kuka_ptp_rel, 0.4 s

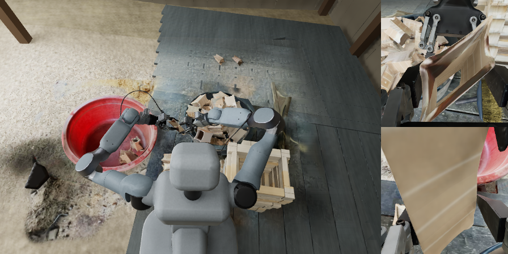R joints -133 -66 71 91 83 6 -26, 493 81 408, 7 74 -67, 99 1 11, 57. L joints 13 -30 24 -90 -46 9 63, 486 95 477, 8 -90 -43, -100 -6 -6, 59. Camera -194 23 1618, 50 -1 -86, 1 -100 2

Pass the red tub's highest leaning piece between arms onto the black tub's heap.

R: PTP_REL {A1 -0.09, A2 0.12, A3 -0.12, A4 0.23, A5 -0.24, A6 0.50, A7 0.55}
R: GRIP(35.5)
L: PTP_REL {A1 -0.21, A2 -0.15, A3 -0.01, A4 0.05, A5 -0.11, A6 0.54, A7 0.16}
L: GRIP(92.3)
